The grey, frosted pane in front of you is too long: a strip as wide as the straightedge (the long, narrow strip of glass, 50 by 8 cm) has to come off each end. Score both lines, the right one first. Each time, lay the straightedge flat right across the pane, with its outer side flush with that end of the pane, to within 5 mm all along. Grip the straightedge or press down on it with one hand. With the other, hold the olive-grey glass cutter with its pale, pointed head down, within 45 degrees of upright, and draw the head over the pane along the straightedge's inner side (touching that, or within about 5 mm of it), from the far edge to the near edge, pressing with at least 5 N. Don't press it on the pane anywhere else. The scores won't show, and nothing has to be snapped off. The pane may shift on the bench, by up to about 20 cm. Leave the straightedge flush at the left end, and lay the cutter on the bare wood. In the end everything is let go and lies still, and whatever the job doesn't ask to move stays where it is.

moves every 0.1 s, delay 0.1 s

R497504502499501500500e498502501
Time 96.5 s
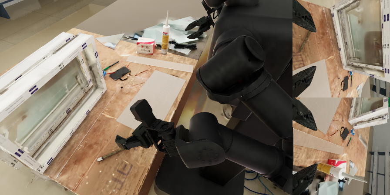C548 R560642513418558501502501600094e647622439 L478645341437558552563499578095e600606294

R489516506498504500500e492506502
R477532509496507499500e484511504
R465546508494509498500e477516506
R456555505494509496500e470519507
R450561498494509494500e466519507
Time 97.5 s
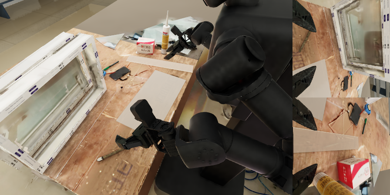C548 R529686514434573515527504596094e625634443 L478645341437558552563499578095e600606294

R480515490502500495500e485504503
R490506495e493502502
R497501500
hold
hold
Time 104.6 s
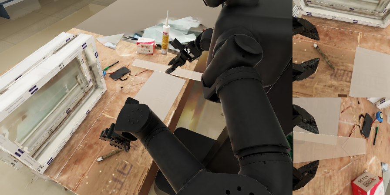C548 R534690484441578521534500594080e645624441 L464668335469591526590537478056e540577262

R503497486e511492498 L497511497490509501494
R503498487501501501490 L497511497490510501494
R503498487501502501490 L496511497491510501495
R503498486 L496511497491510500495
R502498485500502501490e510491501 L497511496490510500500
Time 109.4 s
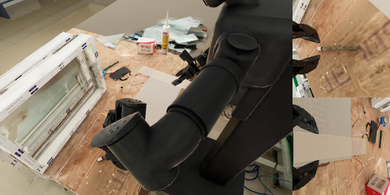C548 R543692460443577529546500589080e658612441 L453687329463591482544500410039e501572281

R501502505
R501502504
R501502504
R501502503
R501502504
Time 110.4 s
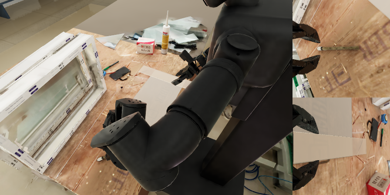C548 R544695463443577529546500589080e658611442 L453687329463591482544500410039e501572281

R500503502
R500503502
R500502501
hold
hold
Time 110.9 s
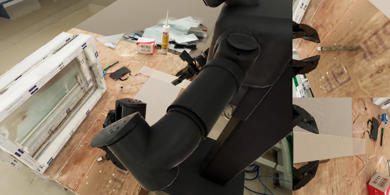C548 R544695464443577529546500589080e658612442 L453687329463591482544500410039e501572281

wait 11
R501500500500500499514
R501500500500500499508
R501496500500500500513
R500493500500499500509
R498491500499496499506
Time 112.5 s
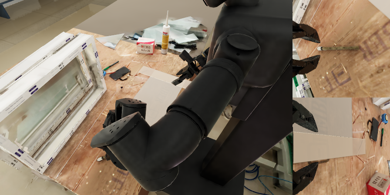C548 R544694464443577529545501589091e658612444 L453687329463591482544500410039e501572281

R496489500498494498500
R491489503497489498500
R488491504496485498500
R487493507497483497500
R486494507496482497500
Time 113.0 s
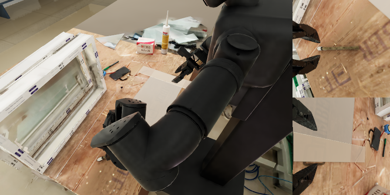C548 R541691463443581513529506596094e656612453 L453687329463591482544500410039e501572281

R485495507496481497500
R485496509497481497500
R485496508496481497500
R486496508496482496500
R486496507497482496500
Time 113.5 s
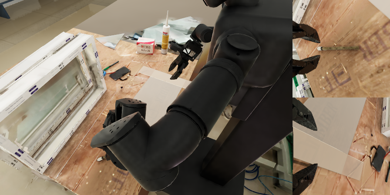C548 R535690464448584485497515599094e645611475 L453687329463591482544500410039e501572281

R486496505496481497500
R489498506497481499500
R491499507498482501500
R498501504499482504500
R502503503499483507500
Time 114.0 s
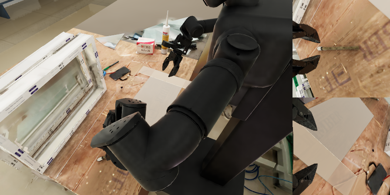C548 R530689465457582463465522591094e632604492 L453687329463591482544500410039e501572281

R509506501499483507500
R512508500499483507500
R512507500499483508500
R512508500499484508500
R511508501499484508500
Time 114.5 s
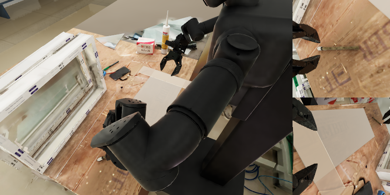C548 R531689466458574448435515575094e632598497 L453687329463591482544500410039e501572281

R509507500499484509500
R506506501499486509500
R505506500499487508500
R502504500499491505500
R500504500499495503500
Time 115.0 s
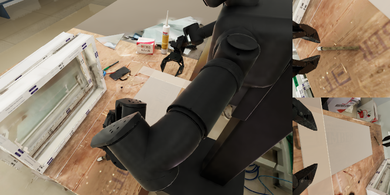C548 R536692466463567436416505554094e631601495 L453687329463591482544500410039e501572281

R500503500499496503500
R501504499499496503500
R500504499500496503500
R500504498500497502500
R500504498
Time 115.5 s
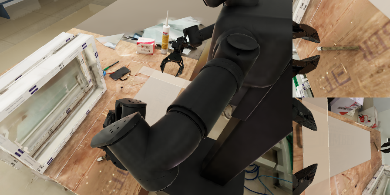C548 R536694466464565433412500547094e629605494 L453687329463591482544500410039e501572281

R500504498
R500504498
R499504498
R499503498e499507495
R499503498e499507495
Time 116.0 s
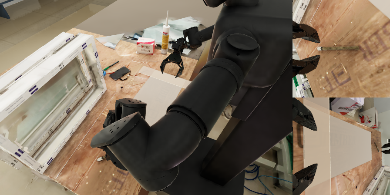C548 R536695466465565432411500546094e628606493 L453687329463591482544500410039e501572281

R500504499
R501505499
R501505500
R501505500
R501505500
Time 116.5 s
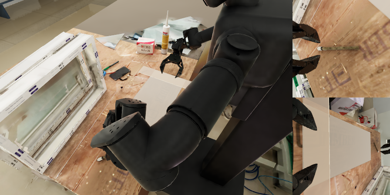C548 R536695466465564432411500546095e628608492 L453687329463591482544500410039e501572281

R502505500
R502505500
R502505500
R502505500
R502505500
R502505500
R502505500 L499503500
R502505500 L498505499
R502505500 L498508499
R502505500 L498510499500498499500
R502505500 L499507499
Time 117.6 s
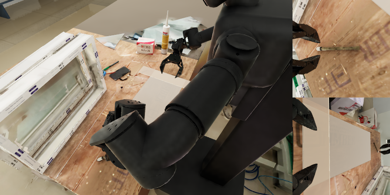C548 R535695466465564432411500546095e628608492 L453689329463591482544500410039e500573282

R502505500 L498505500
R502505500 L499505500
R502505500 L499506500
R502505500 L499504500
R502505500 L500503500
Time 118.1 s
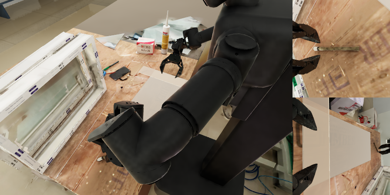C548 R535695466465564432411500546095e628608492 L452692329464591481545500411039e498574285

R502505500 L500504500
R502505500 L500504500
R502505500 L499504500
R502505500 L499503500
R502505500
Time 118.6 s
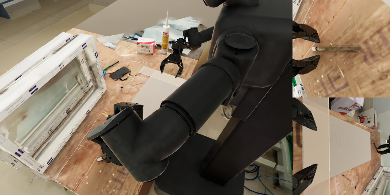C548 R535695466465564432411500546095e628608492 L452694329464591481545500411039e497574285

R502505500
R502505500
R502505500
R502505500
R502505500
R502505500
R502505500
R502505500 L500499500500500500489
R502505500 L500498500500500500489
R502505500 L500498500500500500477
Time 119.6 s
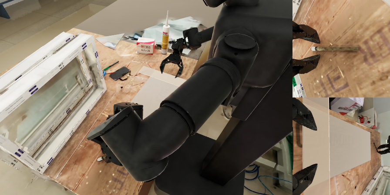C548 R535695466465564432411500546095e628608492 L452694329464591481545500411034e497574286

R502505500 L499498501500500500482
R502505500 L500498501500500500475
R502505500 L500499501501501500482
R502505500 L501500501501501500490
R502505500 L501500501500500500491
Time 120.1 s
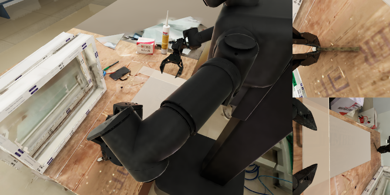C548 R535695466465564432411500546095e628608492 L451694328464591482545500411010e497574285

R502505500 L501500501500500500491
R502505500 L500500501500500500491
R502505500
R502505500
R502505500
R502505500
R502505500
R502505500
R502505500
R502505500
R502505500 L501491501
R502505500 L502482502501500500491
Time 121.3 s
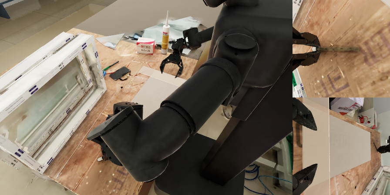C548 R535695466465564432411500546095e628608492 L452693329464591481546500411010e497574285

R502505500 L503475511505500498491
R502505500 L506473517507499496491
R502505500 L509477526510498494491
R502505500 L513484532513498493491
R502505500 L508490524510499495491
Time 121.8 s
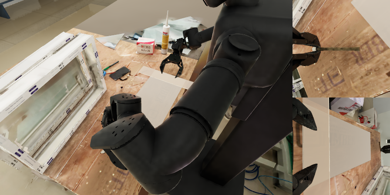C548 R535695466465564432411500546095e628608492 L457684336472596491548505412010e502571279

R502505500 L509492524510499495491
R502505500 L513493530512498493491
R502505500 L511493526510498494491
R502505500 L511492526510498494491
R502505500 L515493531512498492491
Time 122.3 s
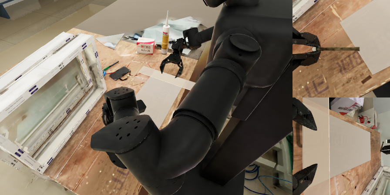C548 R535695466465564432411500546095e628608492 L464681349484598508552515416010e503570278

R502505500 L511493527511499494491
R502505500 L510494526510499494491
R502505500 L514494529512498492491
R502505500 L511494525510498494491
R502505500 L512495524510498494491
